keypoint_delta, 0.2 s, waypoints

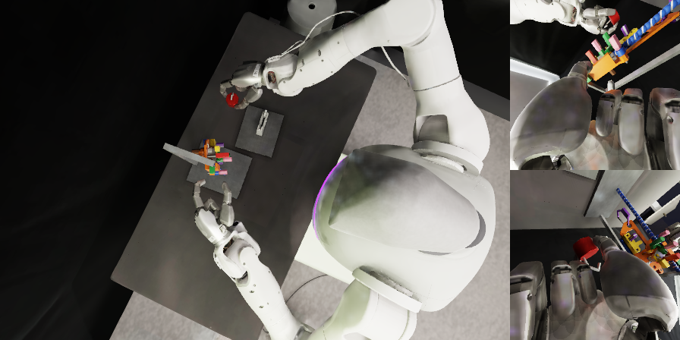R -73 901 320, -43 83 -35, 66 3 -75, 38, tips -55 -63 201, -53 -111 201, -29 -70 100, -9 -76 95, 8 -85 85. L -116 800 33, 12 20 97, -99 3 12, 49, tips -51 68 197, -49 126 197, -23 78 97, -4 79 90, 17 85 83. Camera 1089, 0 100 9, 100 0 0

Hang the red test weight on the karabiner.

R482507483513499478497499507i500500500 L501500500494500500503500500t500500500i500499500m500500500
